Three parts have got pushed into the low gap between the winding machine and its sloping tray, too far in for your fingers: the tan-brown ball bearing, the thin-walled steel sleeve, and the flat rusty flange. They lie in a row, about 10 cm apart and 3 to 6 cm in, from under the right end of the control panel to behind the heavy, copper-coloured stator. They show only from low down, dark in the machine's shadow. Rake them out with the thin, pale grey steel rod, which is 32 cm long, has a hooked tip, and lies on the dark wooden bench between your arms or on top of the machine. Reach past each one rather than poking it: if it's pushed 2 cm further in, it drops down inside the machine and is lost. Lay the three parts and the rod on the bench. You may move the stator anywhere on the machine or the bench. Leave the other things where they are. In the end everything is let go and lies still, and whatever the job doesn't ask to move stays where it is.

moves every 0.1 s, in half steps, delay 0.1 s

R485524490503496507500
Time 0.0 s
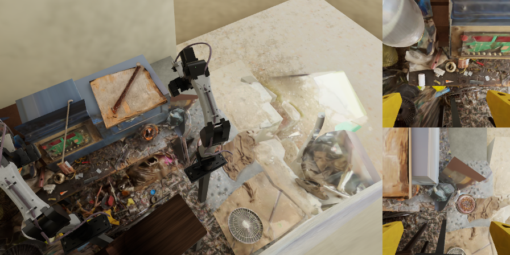C559 R487733439475588539585501553094 L334732349473587541585501553094

R470548477505490513500
R465550466504488515500
R459544457506486519500
R454546458508484523500
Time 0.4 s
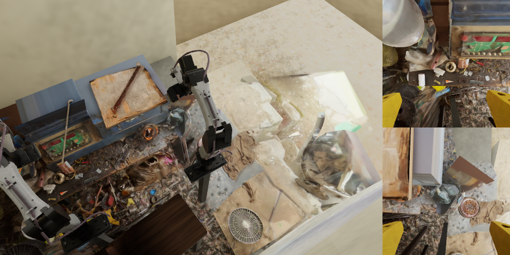C559 R483742437469586541582503557094 L334732349473587541585501553094

R450558453506484523500
R460544460502486518500
R461544461502486518500
R456548462505486521500
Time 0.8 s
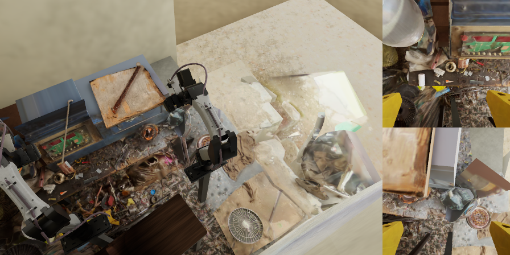C559 R477751432458580542578507563094 L334732349473587541585501553094

R452558454504484522500
R463542462502488518500
R463544462502488518500
R458548463505486521500
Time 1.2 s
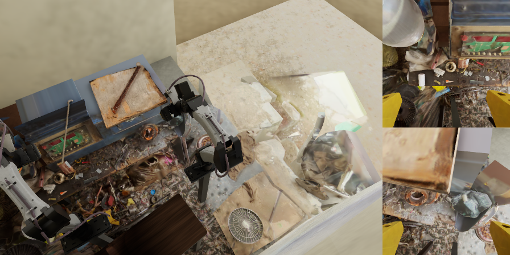C559 R471760428448574543572511568094 L334732349473587541585501553094

R454562454502482521500
R466548462499486516500
R466548462500488517500
R459548461503486519500
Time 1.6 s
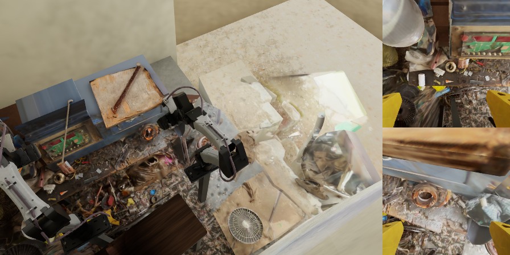C559 R464770423439567541566514574094 L334732349473587541585501553094

R456560455503484519500
R469550464500488514500
R470552469498490513500
R462554474501490516500
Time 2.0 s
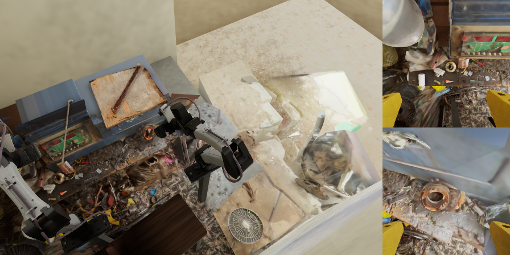C559 R458779418430559539559517579094 L334732349473587541585501553094

R459566471500488514500
R472562473495492507500
R480558486494496501500
R478544500
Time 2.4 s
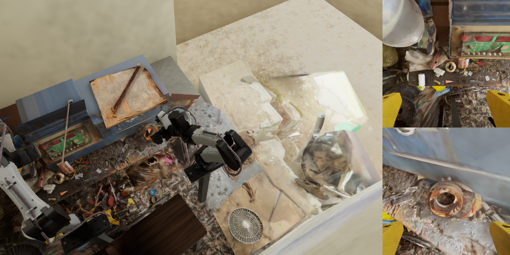C559 R452788414423553535552520583094 L334732349473587541585501553094

R479540505
R487540501
R490530500
R490524500
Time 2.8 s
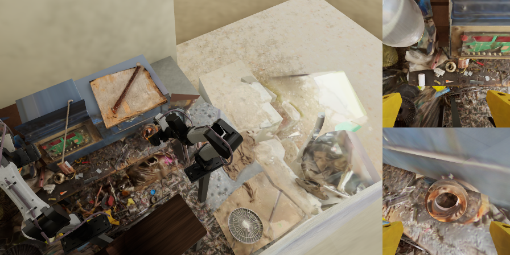C559 R448793416423554535552520583094 L334732349473587541585501553094

R492520501
R493520500
R493518500500500500500
R493518500
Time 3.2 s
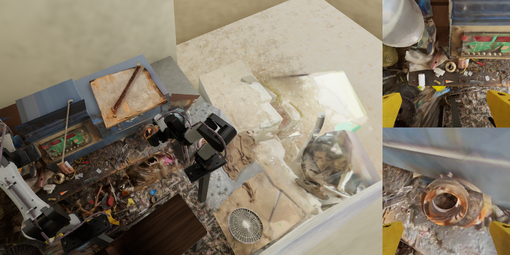C559 R446796417423553535552520583094 L334732349473587541585501553094

R497516498
R499510494
R501504496
hold
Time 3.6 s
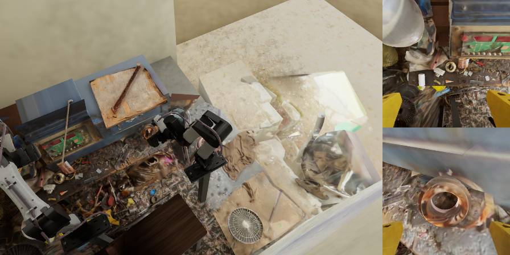C559 R446798417423554535552520583094 L334732349473587541585501553094

hold
R486508502502494504500
R474516509503490507500
R467528509500490503500
R465524508499490502500
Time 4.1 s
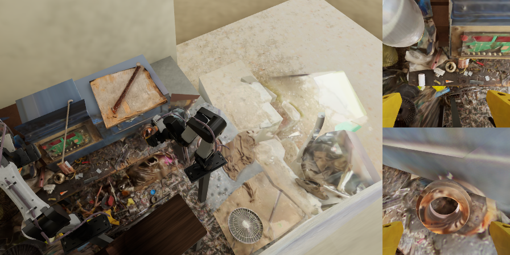C559 R444801418422552534550521584094 L334732349473587541585501553094

R462510513502492504500
R459496513505492506500
R462492513505492506500
R466492510504494505500
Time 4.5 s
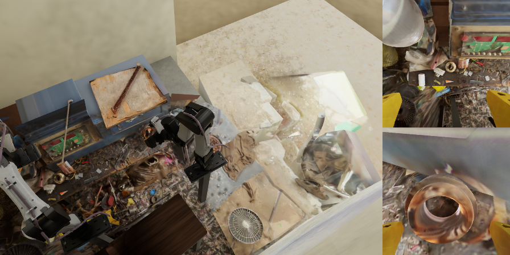C559 R441805419421553533549521584094 L334732349473587541585501553094

R466492510504494505500
R466492510504494505500
R468492512504496505500
R468492512504496505500
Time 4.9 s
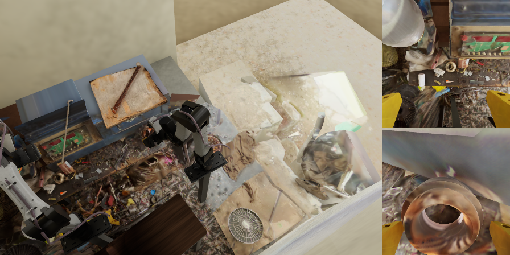C559 R438806420421553532548521585094 L334732349473587541585501553094

R473490511504496505500
R479488510504498505500
R481486509504498505500
R483486507504498505500
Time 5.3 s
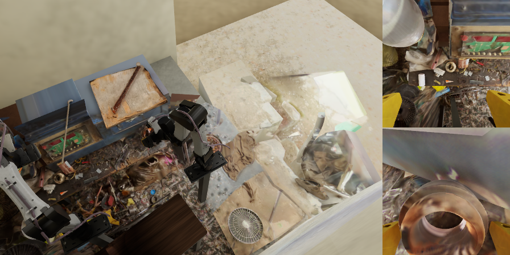C559 R437807420421552531548521585094 L334732349473587541585501553094

R483486507504498505500
R483486507504498505500
R485490507
R492494504
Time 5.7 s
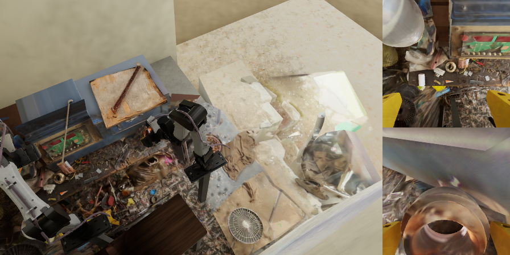C559 R435805421420550532547521586094 L334732349473587541585501553094

R497498500
hold
hold
R498498499500500500460
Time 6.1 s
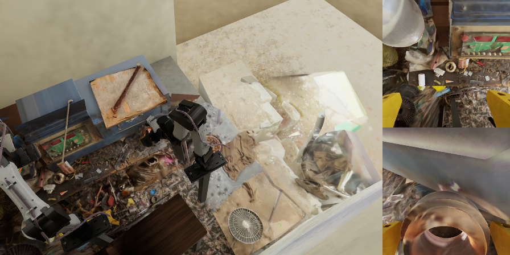C559 R435805421420550532547521586094 L334732349473587541585501553094

R498498499500500500460
R498498499500500500460
R498498499500500500460
R498498499500500500460
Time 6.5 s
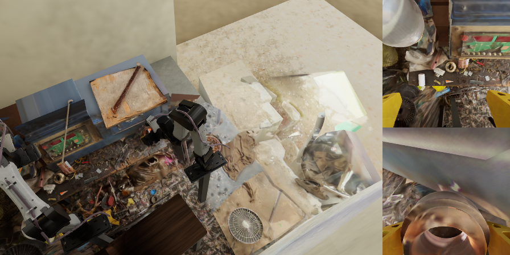C559 R435805421420550532547521586078 L334732349473587541585501553094

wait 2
R503490495
R507482490
R518468467504502501490
R526454445508504503490
R520452458509504509490
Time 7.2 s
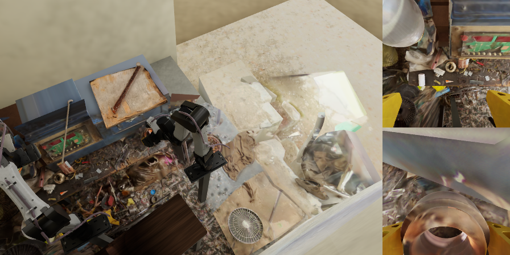C559 R439806415423556530548520586078 L334732349473587541585501553094

R507452461514512515490
R497452462521520519490
R502460445522524518490
R505464472516522516490
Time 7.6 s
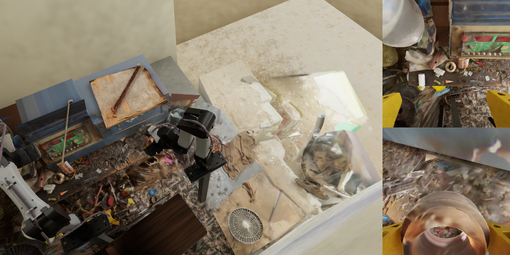C559 R440806401422554531546515588078 L334732349473587541585501553094

R509468484517530517490
R509470480521536519490
R510482458520536517490
R518490481514534512490
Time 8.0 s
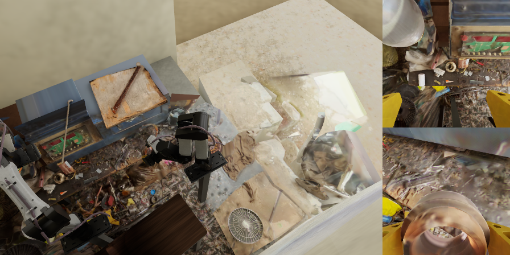C559 R439806389421550537547510588078 L334732349473587541585501553094

R522488493514540515490
R519484491518546520490
R513488475520542521490
R501476488514540525490
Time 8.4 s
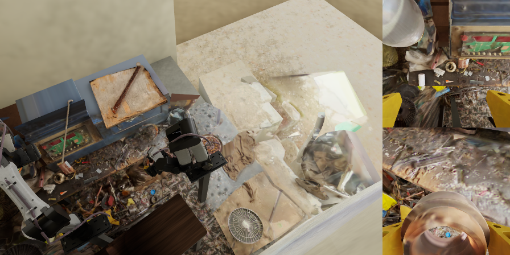C559 R443812380426551544551500586078 L334732349473587541585501553094

R496464499513542531490
R497462505513542531490
R499468502514536529490
R498464503513534531490
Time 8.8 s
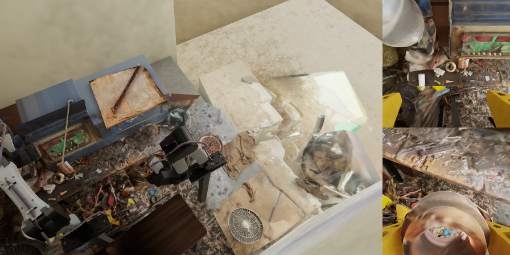C559 R443815374429549551557498582078 L334732349473587541585501553094

R499462509514532529490
R498458513514530529490
R495456514515528530490
R495456514515526530490
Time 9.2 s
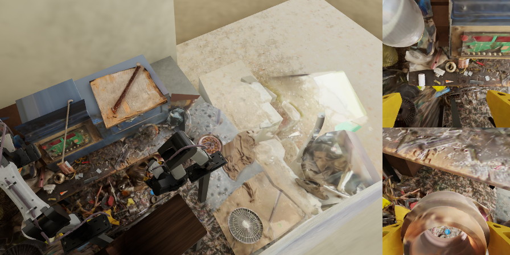C559 R444817371431548555561498579078 L334732349473587541585501553094

R496456512517524529490
R496454512517522529490
R495450518517522529490
R494448523518520530490
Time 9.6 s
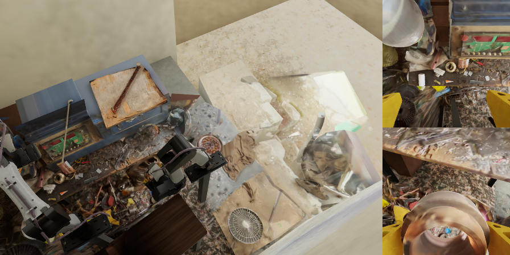C559 R444818369433548557564498577078 L334732349473587541585501553094

R493446527519518528490
R494448525521516527490
R494448525521516527490
R494448525521516527490
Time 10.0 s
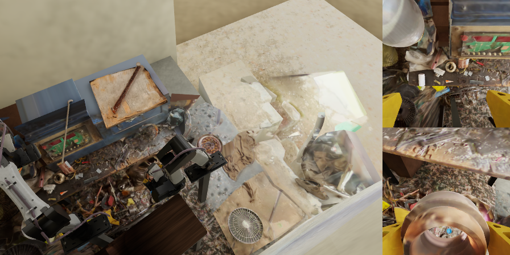C559 R444818369433547558565500576078 L334732349473587541585501553094

R494450525520514524490
R497454522518512520490
R498462520517510517490
R499466519515508513490
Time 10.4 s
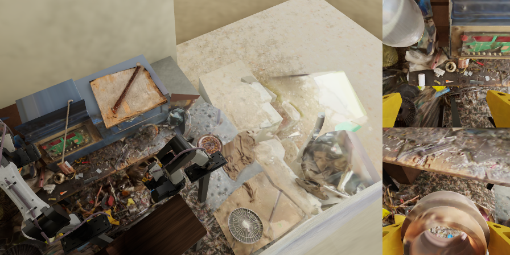C559 R443815370432541561567501574078 L334732349473587541585501553094

R500472514512508511490
R502480514511506505490
R501484508507504505490
R498488503
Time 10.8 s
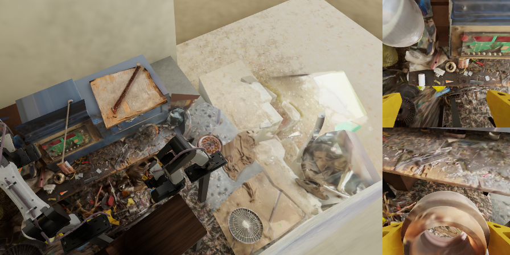C559 R443813372433536565569500572078 L334732349473587541585501553094

R499492502
hold
hold
hold
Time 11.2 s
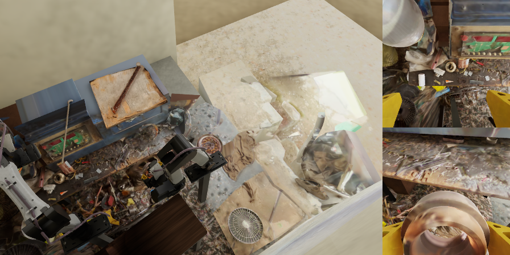C559 R443811372432534565570501572078 L334732349473587541585501553094

hold
R511498484493494485490
R522496464485488472490
R522492440472484471490
R513492422461484473490
